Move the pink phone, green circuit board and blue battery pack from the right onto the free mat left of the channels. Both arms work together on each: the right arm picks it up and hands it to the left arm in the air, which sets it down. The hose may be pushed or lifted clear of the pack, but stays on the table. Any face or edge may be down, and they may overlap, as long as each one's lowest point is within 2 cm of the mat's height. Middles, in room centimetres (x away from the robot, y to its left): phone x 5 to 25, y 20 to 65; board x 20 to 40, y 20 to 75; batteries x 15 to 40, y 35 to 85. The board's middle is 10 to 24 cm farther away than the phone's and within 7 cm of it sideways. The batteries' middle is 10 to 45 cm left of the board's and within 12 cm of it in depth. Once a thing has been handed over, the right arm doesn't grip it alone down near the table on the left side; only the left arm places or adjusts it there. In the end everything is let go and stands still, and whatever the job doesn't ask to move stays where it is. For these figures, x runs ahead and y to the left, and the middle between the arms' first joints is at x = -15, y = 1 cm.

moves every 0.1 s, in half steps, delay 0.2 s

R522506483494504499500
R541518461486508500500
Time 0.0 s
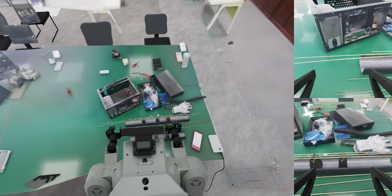C556 R547811393494535594600502506089e553801232 L425816385494538592600501506090e443801227

R569526438478516500500
R580536421474518500500
R592540411471522500500e507464438
R598540405471522500500e513462439
R601540403473522496500
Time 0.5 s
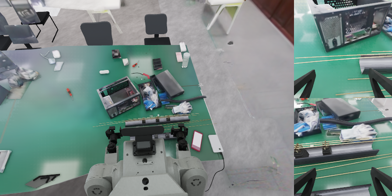C556 R566814380507548587600502491089e553797225 L425816385494538592600501506090e443801227

R604542403477522494500
R596546409482522490500
R591550412485522488500
R572552434488516489500e506472465
R558556453487512492500e514484481
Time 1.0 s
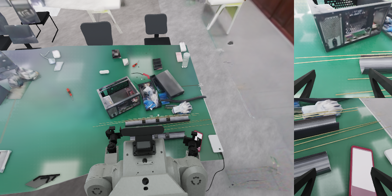C556 R593821359527559576596491473089e553790214 L425816385494538592600501506090e443801227

R535550477488506496500
R521540496491504497500
R507524500494502499500
R499512498
R496508493
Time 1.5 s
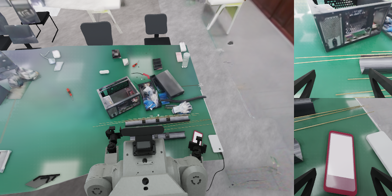C556 R602831354535563569593485466089e554788212 L425816385494538592600501506090e443801227

R496508493
R496508493
R497506495
R499504496
R501504497
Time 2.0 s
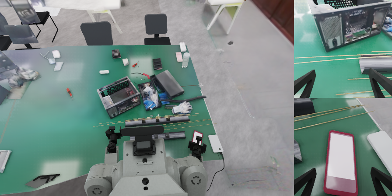C556 R602831354535564569593485467089e554788212 L425816385494538592600501506090e443801227

hold
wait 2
R500520507497500499500
R499538513
R500550514496500501500
R500546519496500501500
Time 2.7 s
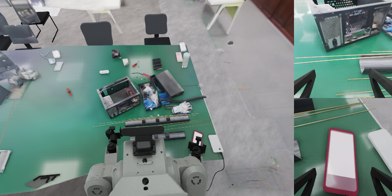C556 R602836354535565567593484467089e555789213 L425816385494538592600501506090e443801227

R505542518496500501500
R505540516496500501500
R507528510497500502500
R505520508497502502500
R516510502e519502504
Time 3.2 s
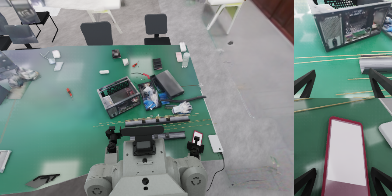C556 R602846357534569564593484468089e556792218 L425816385494538592600501506090e443801227

R521502499e525496498
R523502495502498506500
R519506492505500511500
R510512493508500519500
R506516494508500523500
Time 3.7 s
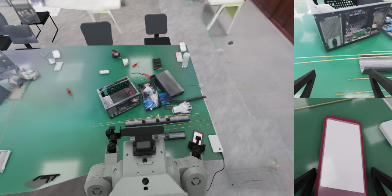C556 R605847357531569565594489468089e560793219 L425816385494538592600501506090e443801227

R507510496504500514460
R505504497499502503460
R507502496499502498460
R507502496499502498460
R508502497499502498460
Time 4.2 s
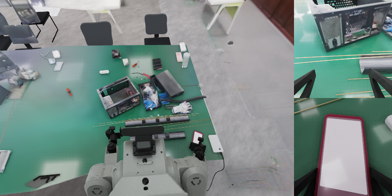C556 R605849357522570568595501468082e560792218 L425816385494538592600501506090e443801227

R508502497
R506500498
R505500497
R505502497
R506500498
R506500498
R505500497
R504500499
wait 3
R502482499502500499490 L503500501498508501500
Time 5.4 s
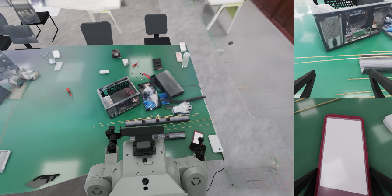C556 R606849357523570568595500468082e560792218 L425816385494538592600501506090e441801227

R503464501505500497490 L504498499498514501500
R492442510509496499490 L504496499497522502500
R470424524514492503490 L503496501497524502500
R450420545514484503490 L503494501495530503500
R437424561514478503490 L507494500495534503500
R414434580512470504490 L506492501495538503500
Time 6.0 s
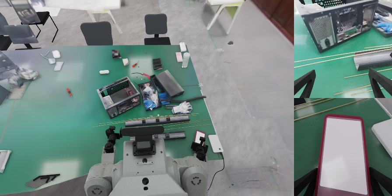C556 R605837358524567570595497470082e563792218 L428815384515541590599501484090e427800228

R400438599514466503490 L504492502495538503500
R393442606514462503490 L502494503494538506500
R392442605512460504490 L502494503494538506500
R385446594509458503490 L505492504495538503500
R381450588509456503490 L505492504495538503500
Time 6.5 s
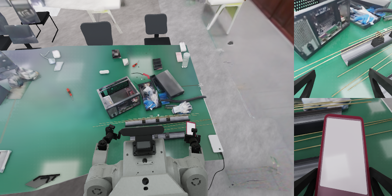C556 R585828377506564577600499493082e572795227 L431814383541546579589501454090e407797232

R373458573508452505490 L506492506496538505500
R372460564505448504490 L507494507497536507500
R367462556504446502490e598496598 L516496506497538507500
R366462554504444502490e594494611 L520498508497538507500
R364464548504440502490e587490622 L522498512497538509500
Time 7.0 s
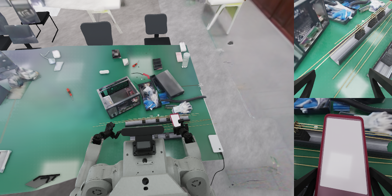C556 R557822393476562575595499531082e588798246 L434813383563551559568500427090e387792244

R362464545504438502490e576488634 L523496516497536509500
R373464536503440501490e569482634 L525498517499536510500
R379468527503438501490e564474638 L525500520500536512500
R390472510501436497490e563464633 L526500519499536510500
R396476499499432496490e559458634 L528498520499536510500
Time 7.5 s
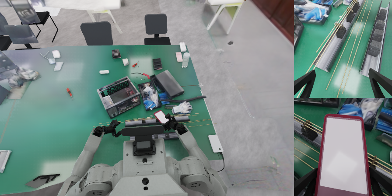C556 R530819400448562558574499567082e604795271 L443815384575557533540500408090e375788261

R404478489498430494490e551456632 L527496523501532509500
R405480483498428494490e540456634 L530496524501530509500
R408480479497426492490e527456636 L534498523500524507500
R405482476497424492490e510460639 L537498524502520506500
R407482475497424492490e497464638 L535498520502512503500
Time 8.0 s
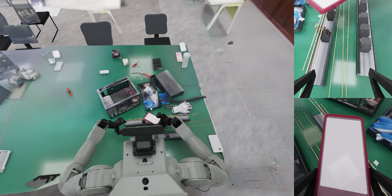C556 R513818399433566533543498590082e612790293 L452817386577563509512499401090e372786279

R409484474495424492490e483468635 L534498516501508502500
R419482474496432493490e477472622 L529500512
R428482478496438493490e473476609 L524504511
R449482483498456497490e479482578 L514502507
R465480490500474500490e484490549 L506500506
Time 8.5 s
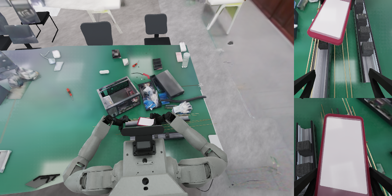C556 R500819395430571505506499600082e611785310 L460817389576564504505500400090e375788287

R481480496499488503490
R490486492498494504490
R491494482495494503490
R491496479495494503490
R490494481497494502490
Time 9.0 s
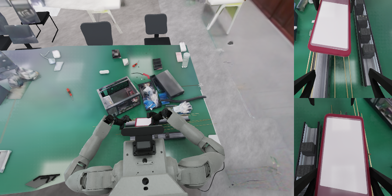C556 R497817397430572500497498600082e609784318 L460817390577564504505500400090e377789288

R491494487
R495496492
R498496497
hold
hold
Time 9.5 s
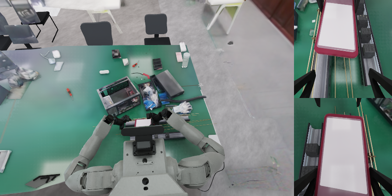C556 R496817394430571497495499600082e609784318 L460817390576564504505500400090e377789288

hold
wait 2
L508498505
L518498510501502497500
L530498514
L538498514501504497500
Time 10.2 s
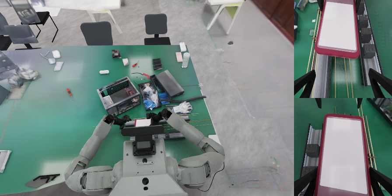C556 R495816394430571497495499600082e609784318 L461817391576564504506500400090e378789289

L540496510
L536494508
L532496505
L532498501
L533498502
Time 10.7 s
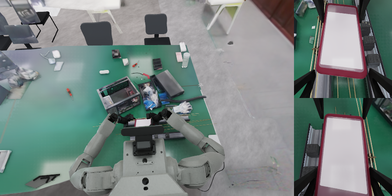C556 R495816394430571497495499600082e609784318 L471817393577563503503500400090e383792294

L533498502
L528496503
L523496502
L513498501500500500460
L504498502500500500460
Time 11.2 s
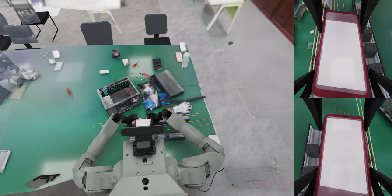C556 R495816394430571497495499600082e609784318 L477818393577563502504500400090e386794295

L500498500499500498460
L502498499501500497460
L502498499502500499460
hold
hold
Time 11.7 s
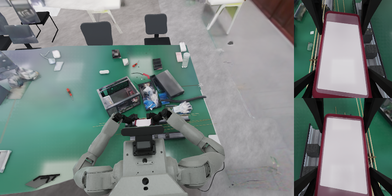C556 R495816394430571497494499600082e609784318 L477818393577564503504500400084e387794296

hold
hold
R500500500500500500514
R501500502500500500509
R501500502500500500508
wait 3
